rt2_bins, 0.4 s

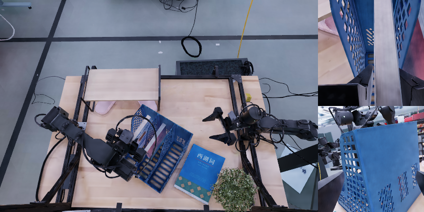R -35 -219 217, -23 97 9, 95 25 -19, 80. L -85 100 230, 60 -37 -71, -54 -84 -2, 17. Camera -310 -36 1041, 42 4 -91, 2 -100 -3

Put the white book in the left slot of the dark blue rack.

0 128 128 128 128 128 128 0 131 125 123 128 128 128 255
